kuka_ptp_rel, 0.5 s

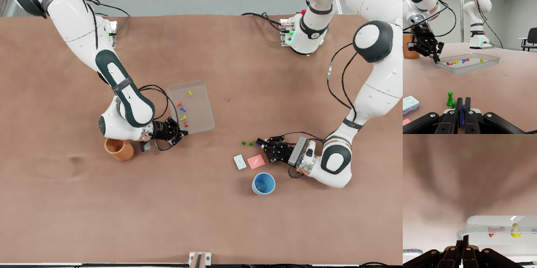R joints 29 41 3 -106 77 135 46, 488 -58 31, -16 73 -67, -98 -21 0, 4. L joints 19 71 -30 -79 -37 94 138, 528 260 32, -50 -85 -13, -86 51 0, 7. Camera 866 32 1037, -35 -2 -94, 0 100 -2

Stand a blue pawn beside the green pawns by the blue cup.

R: GRIP(0.0)
L: PTP_REL {A1 0.01, A2 0.23, A3 -0.15, A4 0.19, A5 0.27, A6 -0.02, A7 -0.07}
L: GRIP(3.0)
